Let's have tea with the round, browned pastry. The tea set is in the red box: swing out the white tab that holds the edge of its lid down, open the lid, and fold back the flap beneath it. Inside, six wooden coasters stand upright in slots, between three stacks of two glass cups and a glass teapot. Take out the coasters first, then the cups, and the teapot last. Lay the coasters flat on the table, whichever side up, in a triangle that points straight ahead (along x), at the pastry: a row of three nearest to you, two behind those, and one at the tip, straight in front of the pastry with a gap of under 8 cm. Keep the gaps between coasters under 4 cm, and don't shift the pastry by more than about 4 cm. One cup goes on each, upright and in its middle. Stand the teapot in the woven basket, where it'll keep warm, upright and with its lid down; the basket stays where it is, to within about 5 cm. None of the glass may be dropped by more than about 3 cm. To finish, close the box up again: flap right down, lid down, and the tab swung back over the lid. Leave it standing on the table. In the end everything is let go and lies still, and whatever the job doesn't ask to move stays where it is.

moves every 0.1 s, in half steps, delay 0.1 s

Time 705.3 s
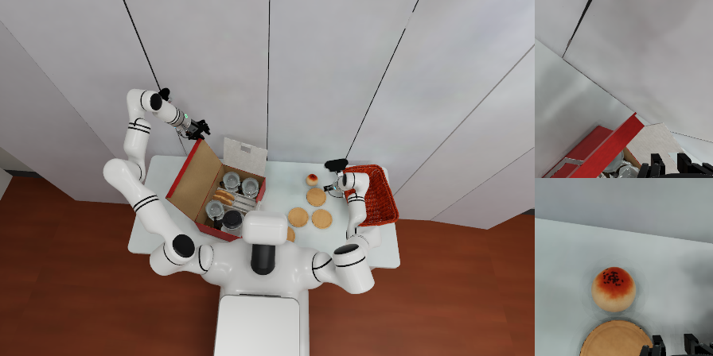C563 R575829408493594534598500519022e581752327 L443742422531590529577458547022e405687351

R496540498500500500484
R494538500
R498522500
R496506502
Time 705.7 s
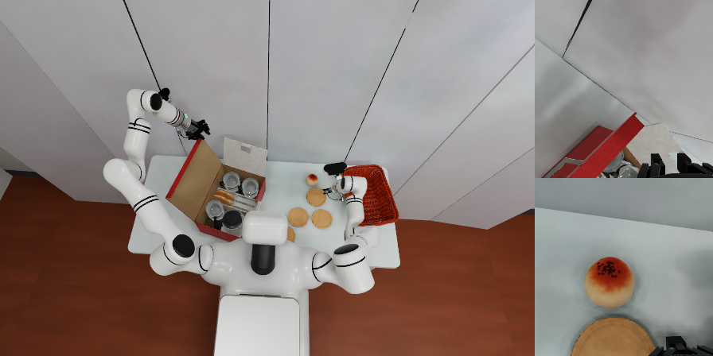C563 R576836407494594533598500519000e579753327 L443742422531590529577458547022e405687351

R496498502
hold
hold
R498504500
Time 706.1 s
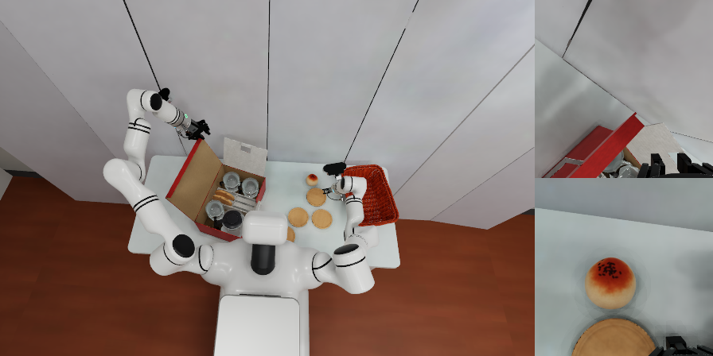C563 R575836408493594534598500519000e579753327 L443742422531590529577458547022e405687351

R500506500
R500506500
R498506502
R498506502
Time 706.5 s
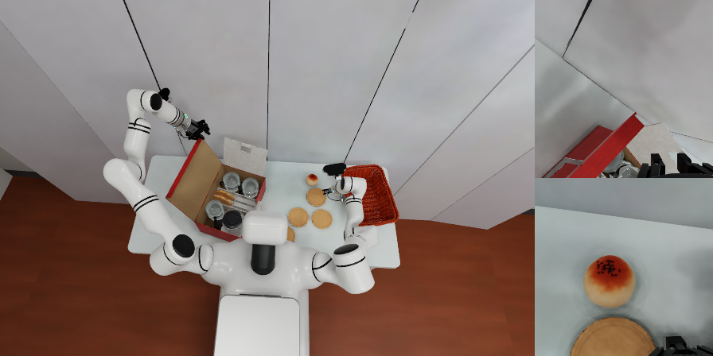C563 R575837407493594534598500519000e579753327 L443742422531590529577458547022e405687351

R498504502
R498504502
R498508500
R500500500
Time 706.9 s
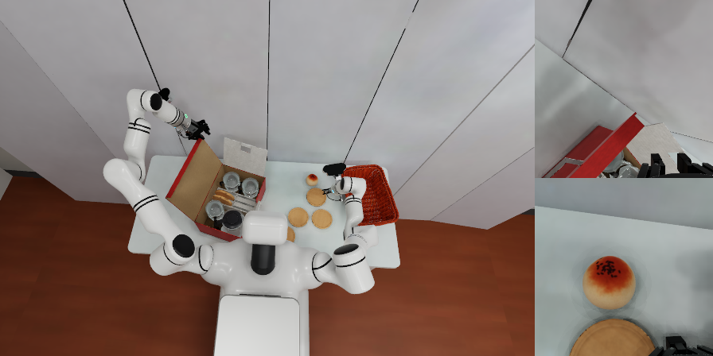C563 R575838408493594534598500519000e579752327 L443742422531590529577458547022e405687351

R500500500
R500498498
hold
hold
